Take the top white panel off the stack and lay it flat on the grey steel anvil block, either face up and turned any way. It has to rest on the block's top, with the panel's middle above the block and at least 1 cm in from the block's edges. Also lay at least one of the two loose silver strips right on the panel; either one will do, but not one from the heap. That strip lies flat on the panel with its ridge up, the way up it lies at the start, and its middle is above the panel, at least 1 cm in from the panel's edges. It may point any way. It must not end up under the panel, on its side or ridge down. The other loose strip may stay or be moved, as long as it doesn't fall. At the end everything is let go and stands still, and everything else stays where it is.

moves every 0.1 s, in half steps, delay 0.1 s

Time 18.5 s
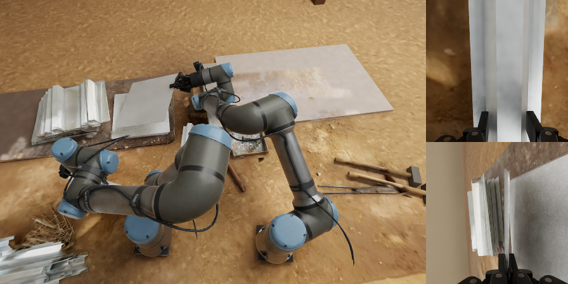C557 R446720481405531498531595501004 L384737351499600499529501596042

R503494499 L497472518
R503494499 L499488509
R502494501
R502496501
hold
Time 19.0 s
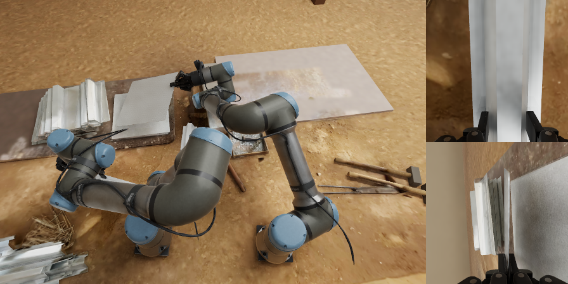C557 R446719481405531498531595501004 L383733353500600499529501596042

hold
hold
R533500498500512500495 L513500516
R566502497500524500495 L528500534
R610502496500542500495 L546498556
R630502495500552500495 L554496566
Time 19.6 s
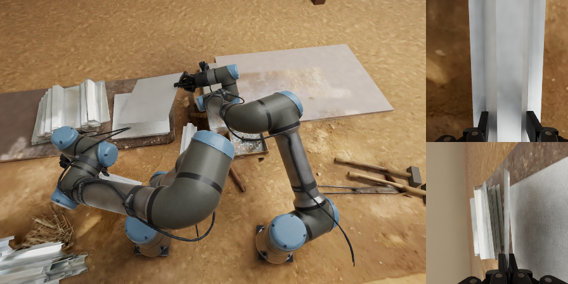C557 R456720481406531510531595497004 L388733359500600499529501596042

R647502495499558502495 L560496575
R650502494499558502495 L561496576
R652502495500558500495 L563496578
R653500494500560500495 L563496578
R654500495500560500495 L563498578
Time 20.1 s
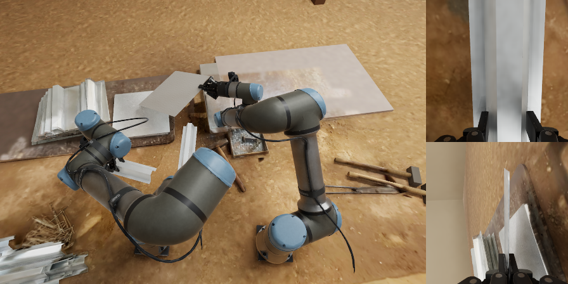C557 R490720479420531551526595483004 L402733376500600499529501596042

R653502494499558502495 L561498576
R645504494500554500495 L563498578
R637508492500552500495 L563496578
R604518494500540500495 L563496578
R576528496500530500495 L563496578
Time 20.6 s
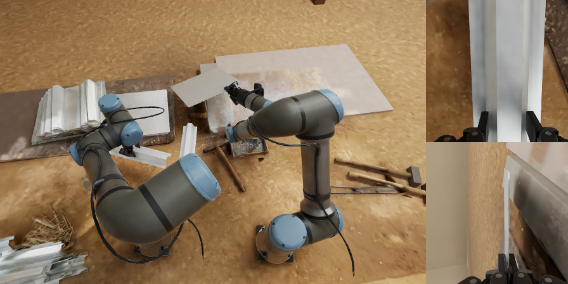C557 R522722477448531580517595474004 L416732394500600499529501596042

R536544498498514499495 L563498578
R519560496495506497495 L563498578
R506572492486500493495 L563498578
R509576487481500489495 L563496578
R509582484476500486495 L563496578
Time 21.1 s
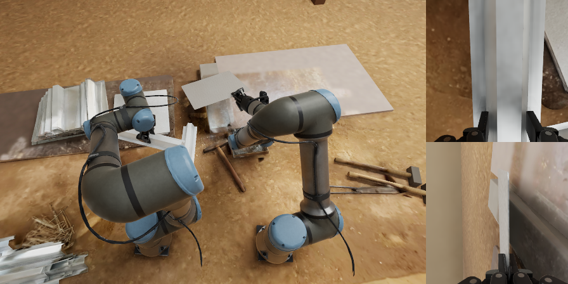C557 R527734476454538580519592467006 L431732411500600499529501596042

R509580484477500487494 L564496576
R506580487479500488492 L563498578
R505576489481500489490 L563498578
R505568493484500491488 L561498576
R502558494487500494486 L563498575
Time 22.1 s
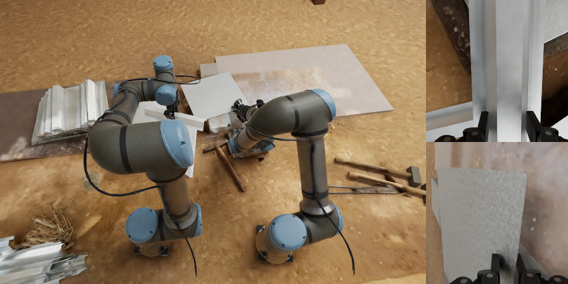C557 R529755473459557571528582451018 L454731439500600500529501596042

R500508500
R501508498
R501508498
R501506498
R501504498
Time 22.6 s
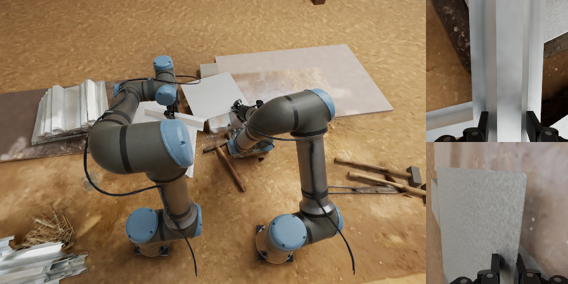C557 R529755473459557572528582451018 L454731439500600499529501596042

R501504498
hold
hold
hold
hold
R500500500500500500514 L518504523
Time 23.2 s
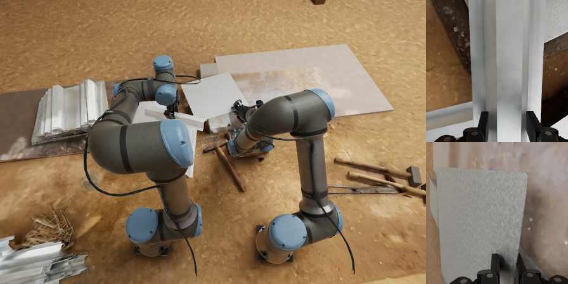C557 R529756473460557571528582450018 L454731439500600499529501596042

R500500500500500500514 L537508545
R501500498500500500514 L561512576
R501498498500500500511 L572514589
R507496490 L583518601
R511494481 L585518602
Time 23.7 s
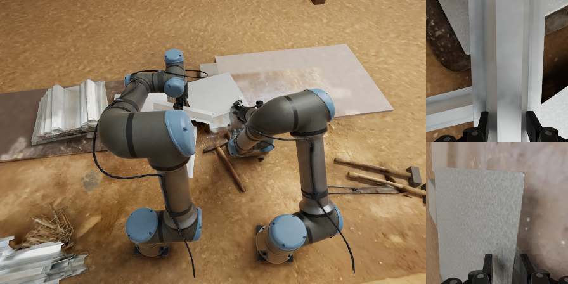C557 R529756472460558571528582450032 L467733455499600500529501596042

R520492468 L586518604
R523490463 L586518604
R534478458500498500500 L586518604
R540468457498498499500 L585518605
R550450456495500497500 L585520602
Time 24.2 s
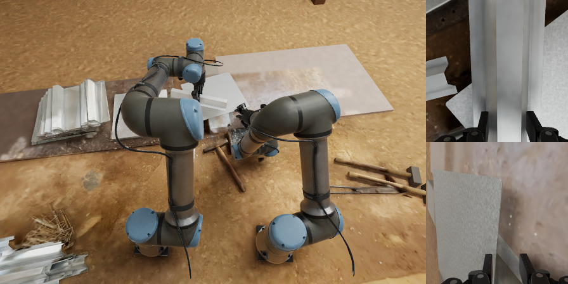C557 R536754464459558570529581449032 L487737479499600500529501596042

R554442460493500495500 L583520601
R559434461491500496500 L570528585
R561434462491500496500 L558536571
R553442466493500495500 L535548544
R544450472495500497500 L524550529
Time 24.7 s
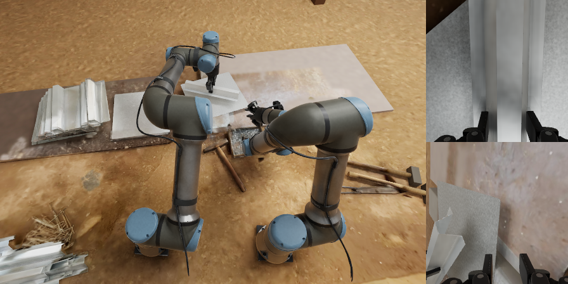C557 R548741455462564566531576444032 L502744498499600500529501596042

R523472484 L510548510
R509486494 L507538507
L502526501
L500522500
L499512497
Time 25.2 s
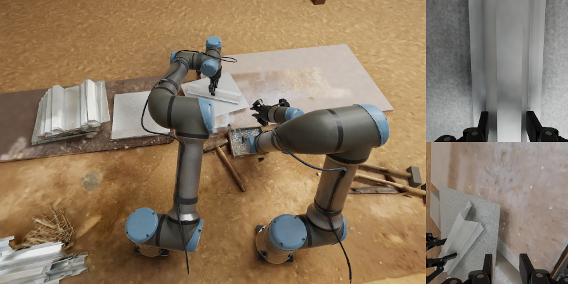C557 R551737453462566565532575443032 L503752499499600500529501596042

L500508500
hold
hold
hold
hold
L500500500500500500524
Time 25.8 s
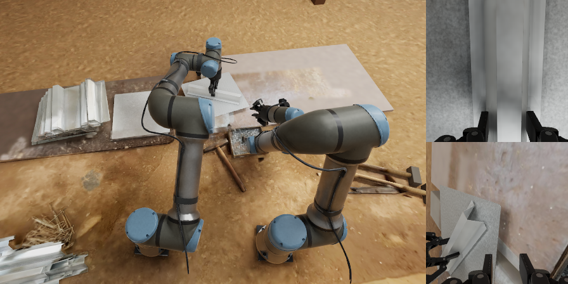C557 R551737453462566565532576443032 L503752499499600499529501596042

L500498500500500500524
L500498500500500500524
L500498500500500500518
L500480500500500500505
L500460500
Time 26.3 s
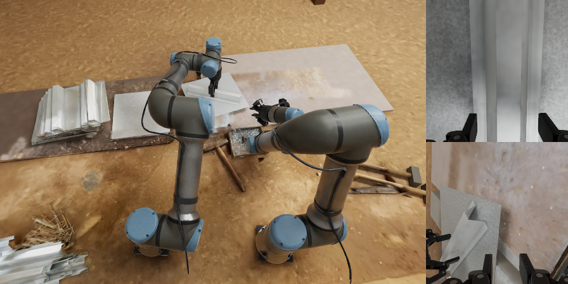C557 R551737453462565565532576443032 L503751499499600499529501596066

L497432493
L496414485
L486400464
L482394449
L478404444
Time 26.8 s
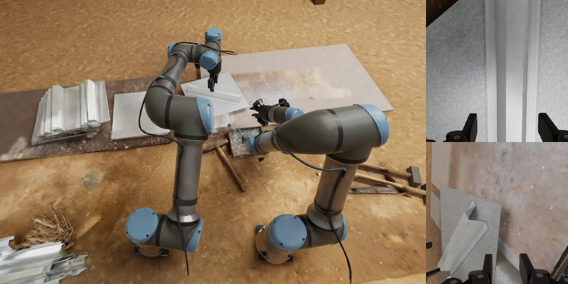C557 R551737453462565565532576443032 L501734494499600499529501596066

L482418449
L489454470
L495478487
hold
hold
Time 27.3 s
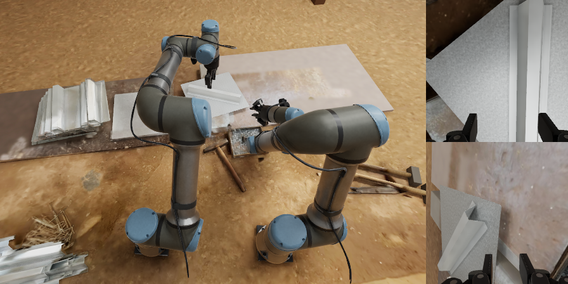C557 R551737453462565565532576443032 L499724487500600499529501596066

hold
hold
hold
hold
hold
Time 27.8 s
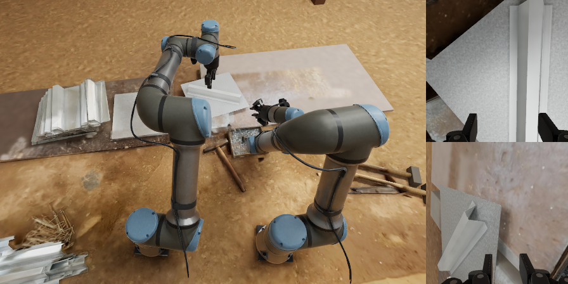C557 R551737453462565565532576443032 L499724487500600499529501596066

hold
hold
hold
hold
hold
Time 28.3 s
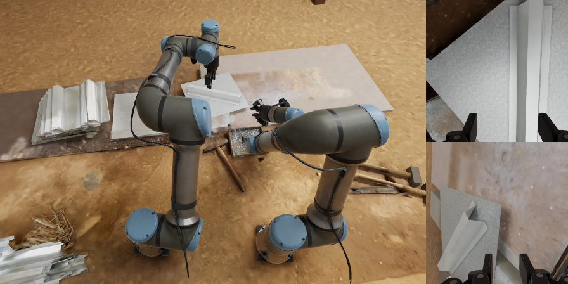C557 R551737453462565565532576443032 L499724487500600499529501596066

done
